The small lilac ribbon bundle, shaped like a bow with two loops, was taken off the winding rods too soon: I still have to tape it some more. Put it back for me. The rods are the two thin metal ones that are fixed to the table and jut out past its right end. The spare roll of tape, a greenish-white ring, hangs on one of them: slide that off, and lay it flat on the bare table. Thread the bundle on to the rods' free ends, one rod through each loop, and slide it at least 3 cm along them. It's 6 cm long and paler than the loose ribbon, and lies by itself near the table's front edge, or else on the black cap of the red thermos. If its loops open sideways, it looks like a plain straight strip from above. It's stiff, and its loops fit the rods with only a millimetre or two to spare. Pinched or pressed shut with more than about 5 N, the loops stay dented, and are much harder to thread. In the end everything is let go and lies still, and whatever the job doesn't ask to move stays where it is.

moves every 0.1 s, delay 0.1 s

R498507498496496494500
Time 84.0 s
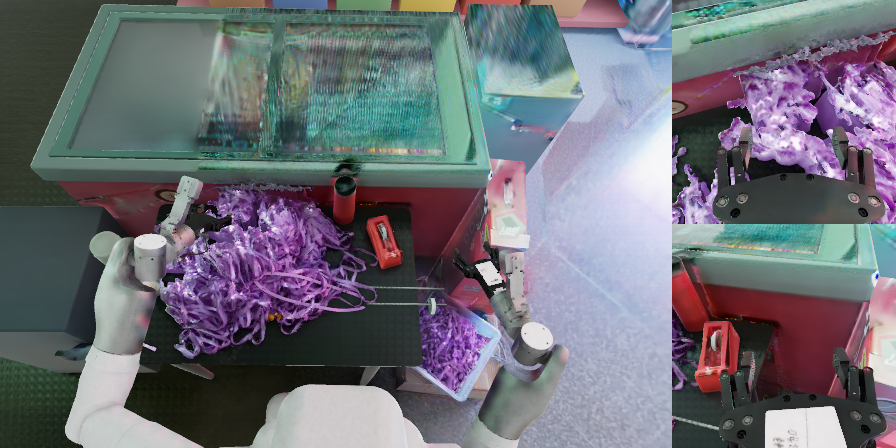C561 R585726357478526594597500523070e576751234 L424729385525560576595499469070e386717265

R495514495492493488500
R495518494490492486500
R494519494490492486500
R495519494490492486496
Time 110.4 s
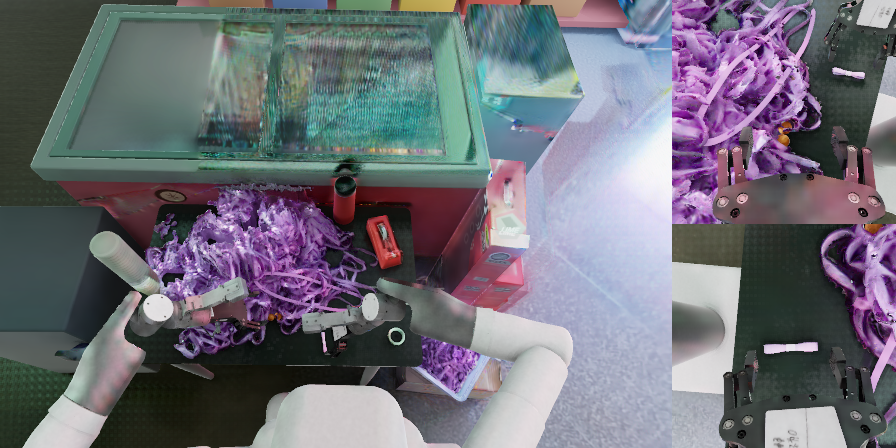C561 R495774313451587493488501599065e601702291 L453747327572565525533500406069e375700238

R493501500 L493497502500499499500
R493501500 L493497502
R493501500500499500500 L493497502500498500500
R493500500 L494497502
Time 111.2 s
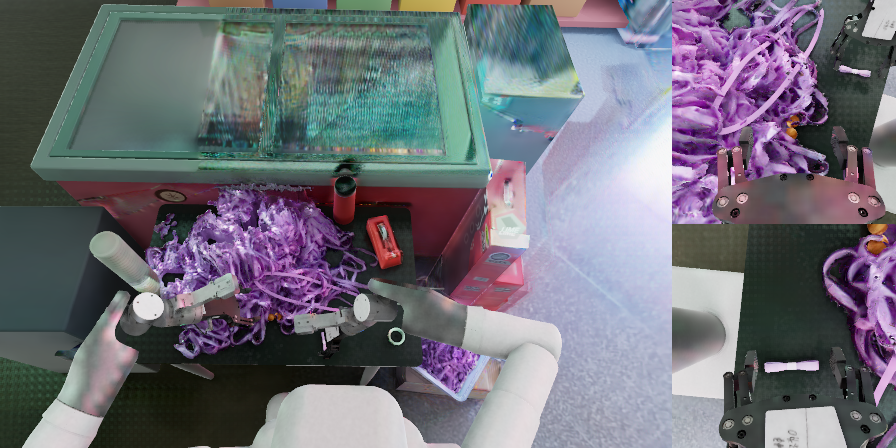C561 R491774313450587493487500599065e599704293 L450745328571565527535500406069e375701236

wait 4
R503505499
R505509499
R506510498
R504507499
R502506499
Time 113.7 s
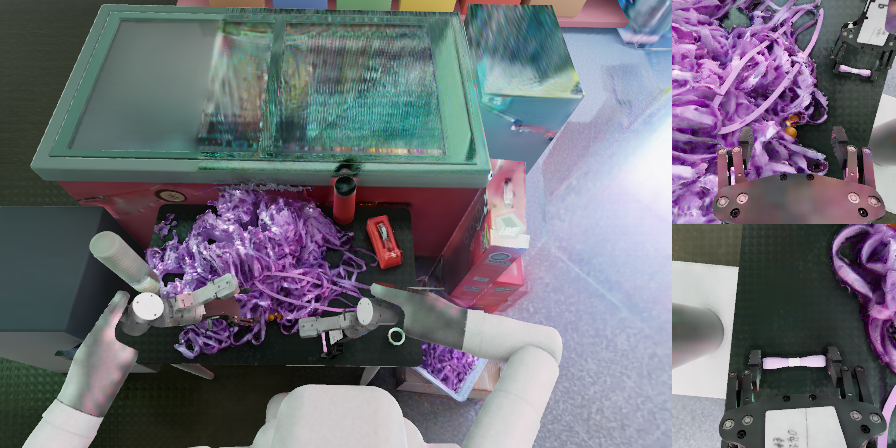C561 R494780312451587493487501599058e600704291 L450745328571565527535500406069e375701236

R506494503
R513488505
R523486509501501500500
R530487511
R535491513501502500500
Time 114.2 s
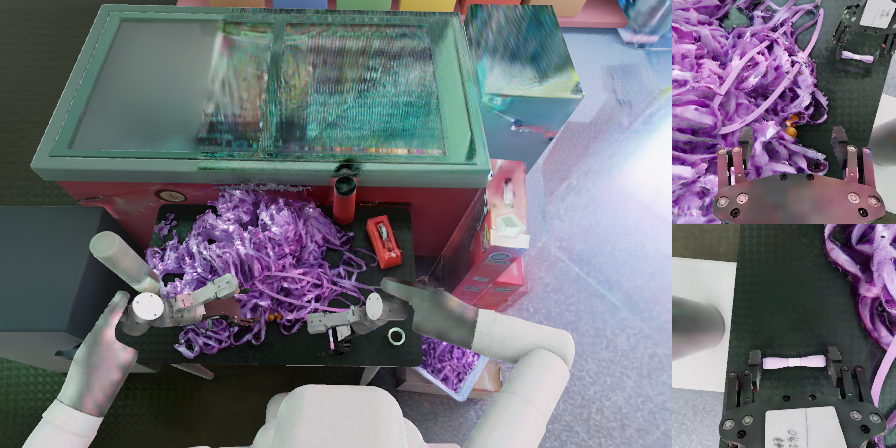C561 R502776315451587493487501599058e605701288 L450745328571565527535500406069e375701236

R533495512
R529497509500502500500
R517498506
R514499506
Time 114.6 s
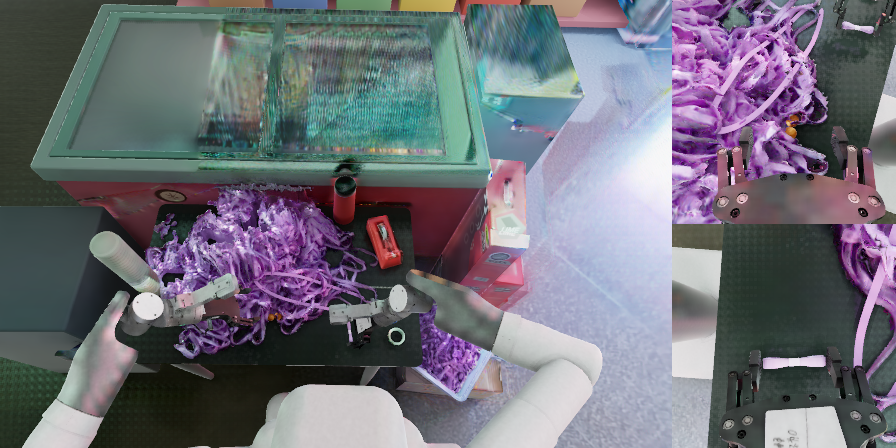C561 R513774319450586494490501599058e611697282 L450745328571565527535500406069e375701236

R514498505
R516498506501501499500e507501490
R513499505e506502491
R509499502
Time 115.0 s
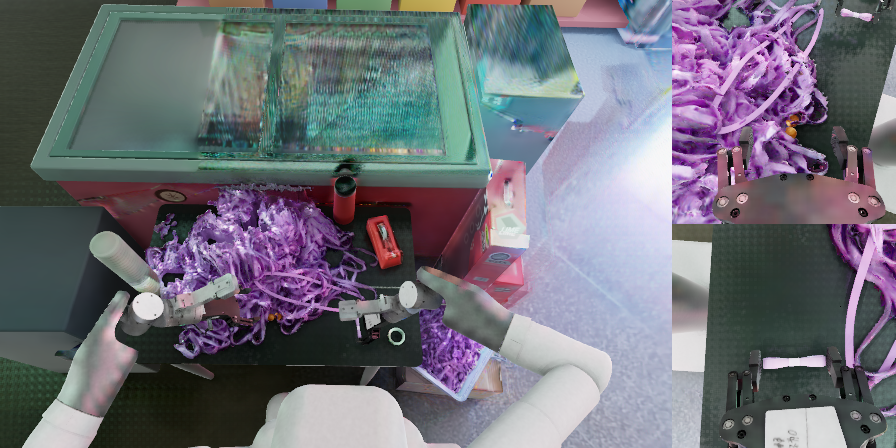C561 R518773320451587495490500599058e613696280 L450745328571565527535500406069e375701236

R507499502500501500500
R508499503
R507499503
R508499504
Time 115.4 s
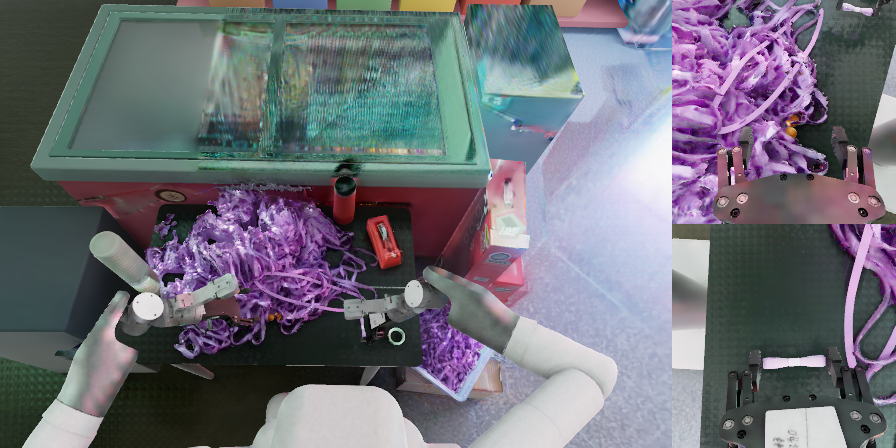C561 R520773321450587495491500600058e615696278 L450745328571565527535500406069e375701236

R506499503
R504500502
hold
hold
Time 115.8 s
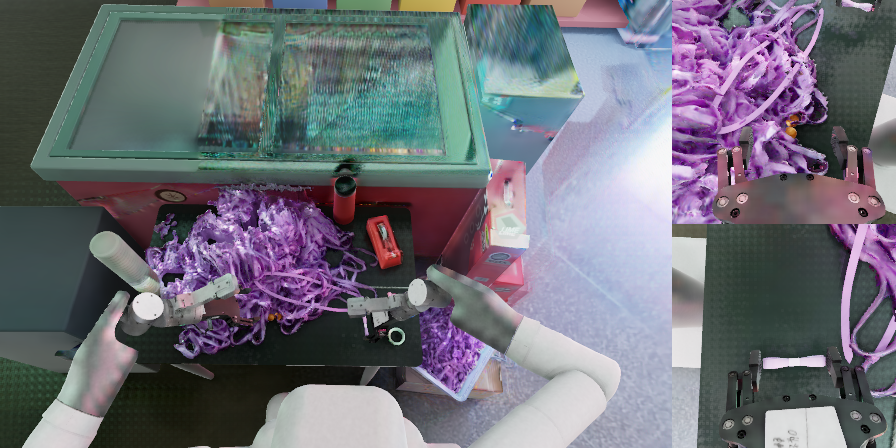C561 R522773322451587495491500600058e616695276 L450745328571565527535500406069e375701236

hold
R515500505500501500500
R529500510
R537501514500503500500
R525501509
R525501509
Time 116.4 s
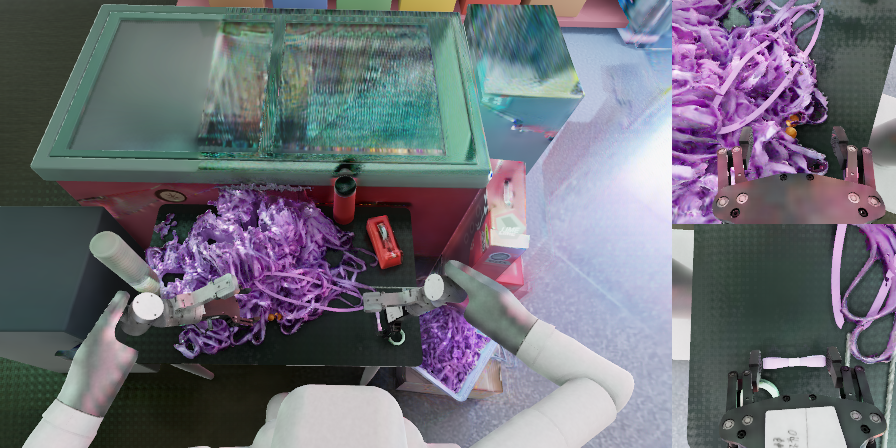C561 R533773325450586496493500600058e619693272 L450745328571565527535500406069e375701236

R530501510500501499500
R537501513500503499500
R524500508
R525501509
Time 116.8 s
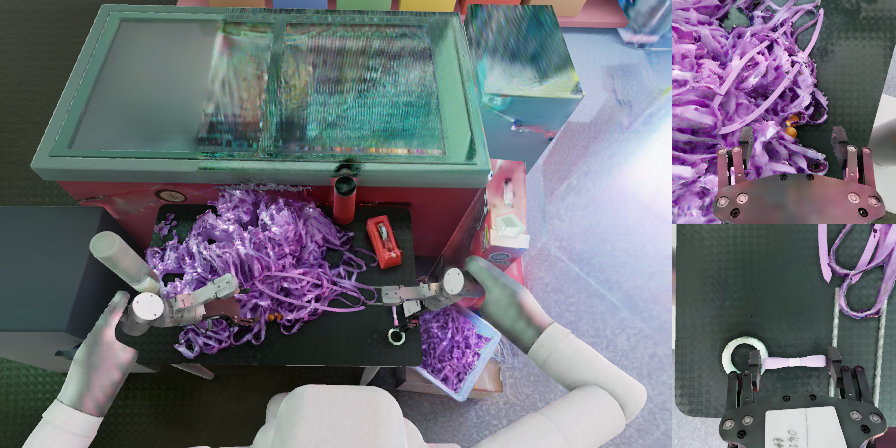C561 R544773329450587497495501600058e621692268 L450745328571565527535500406069e375701236

R530501510500502500500
R537501513500503499500e504502490
R524500508
R523501509500502500500
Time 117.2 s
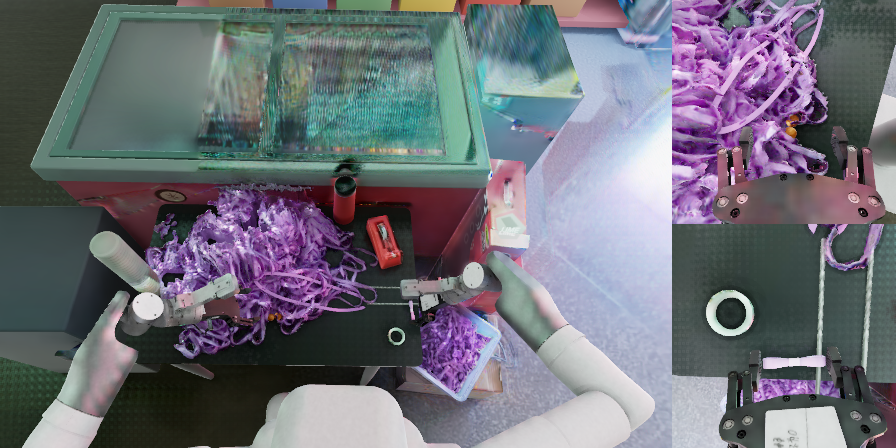C561 R556773333451587498496501600058e622692266 L450745328571565527535500406069e375701236

R529501510
R537501513500503500500
R525500509
R524500509
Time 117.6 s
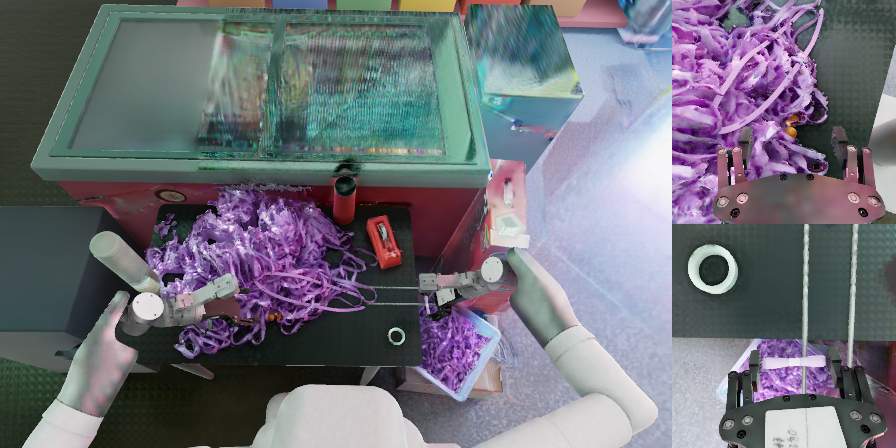C561 R568774337450587498498501600058e622692265 L450745328571565527535500406069e375701236

R529500510500502500500
R535500513501503500500
R522500509
R519503508
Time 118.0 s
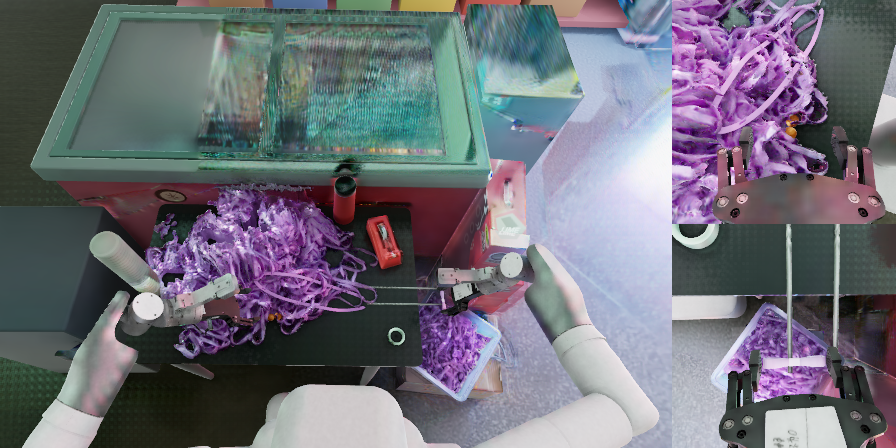C561 R579774340451587500500500600058e622692265 L450745328571565527535500406069e375701236

R518505507500501500500
R519506507
R513505505
R507507503
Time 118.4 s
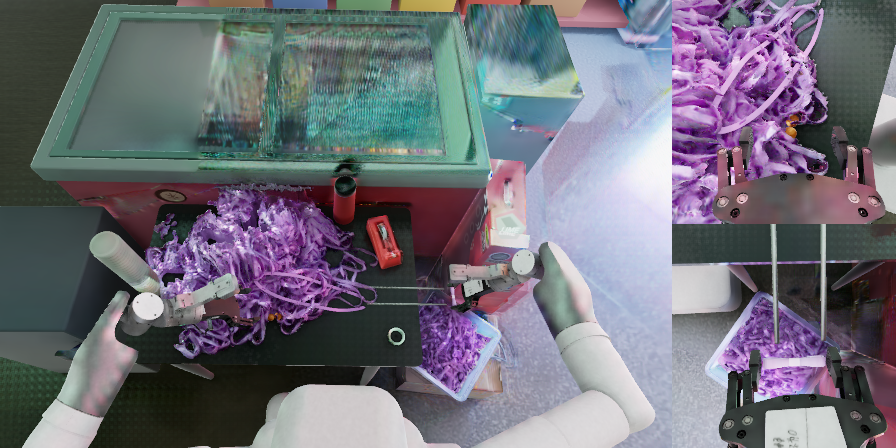C561 R586776343451587500501500600058e621692267 L450745328571565527535500406069e375701236

R502509502e497497507
R501510501e498497507
R502506502
R498503502
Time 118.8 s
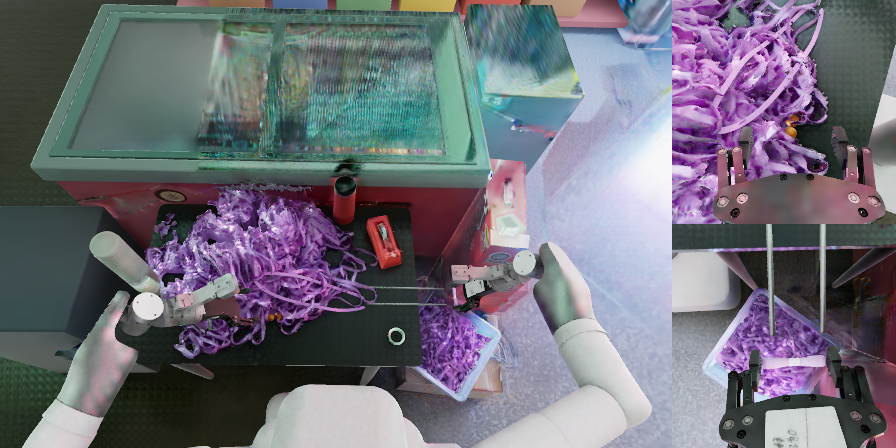C561 R587779343451587500501501600058e620692269 L450745328571565527535500406069e375701236

R493502501
R492503500
R492503499
R495502499
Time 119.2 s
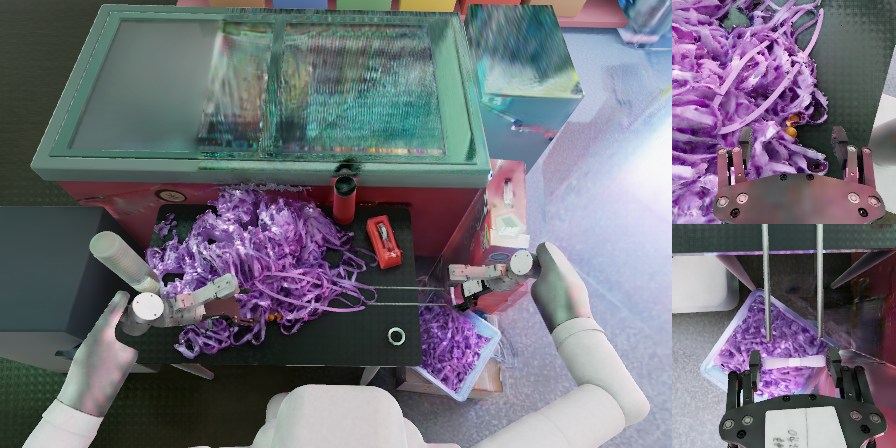C561 R585780344451587500501500600058e620692269 L450745328571565527535500406069e375701236

R497501499
R498501499
R498501499
R498501499
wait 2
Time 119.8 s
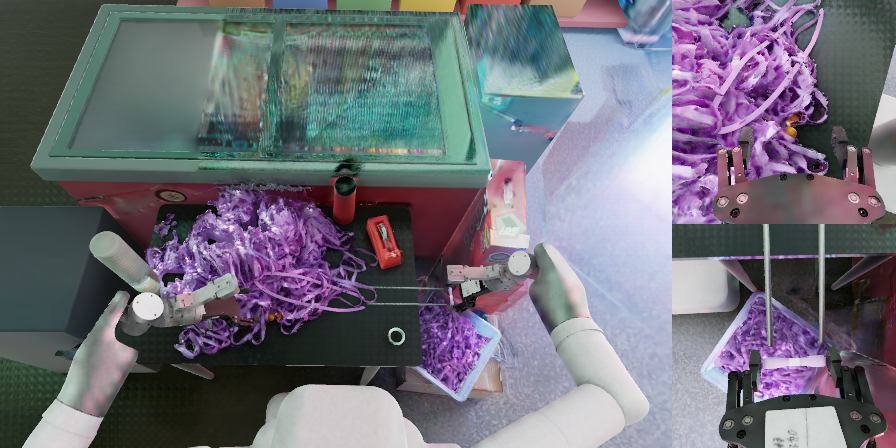C561 R584780343451587500501500600058e620693269 L450745328571565527535500406069e375701236

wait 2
R497501501
R495502501
R495502501
R497501500
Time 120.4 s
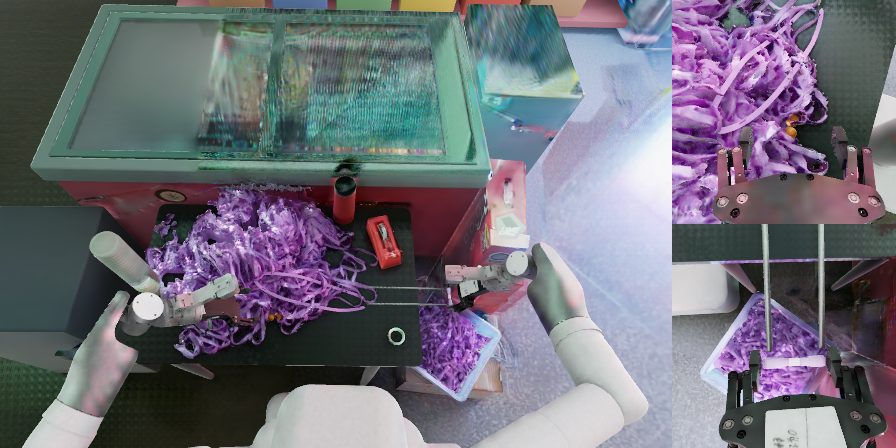C561 R583781344451587500501500600058e620693270 L450745328571565527535500406069e375701236

hold
hold
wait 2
R497500500
R494500501
